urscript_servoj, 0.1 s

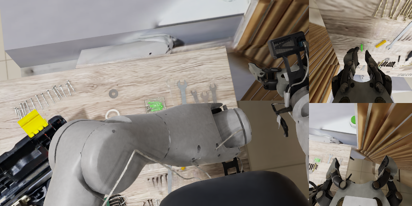R joints -88 -78 93 -125 -77 -3 63, 463 -256 177, 81 10 -57, 14 -99 3, 121. L joints -16 -109 45 -77 63 -45 -4, 300 -86 36, -1 0 -100, -17 99 0, 16. Camera 170 63 1244, 21 -3 -98, -16 -99 0
servoj([-1.5390, -1.3621, 1.6318, -2.1878, -1.3471, -0.0574, 1.1010]) # right
rq_move(0) # right
servoj([-0.2727, -1.9086, 0.7845, -1.3431, 1.1019, -0.7812, -0.0663]) # left
rq_move(221) # left

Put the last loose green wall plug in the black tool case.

servoj([-0.2578, -1.9117, 0.7948, -1.3294, 1.1149, -0.7773, -0.0562]) # left
rq_move(219) # left
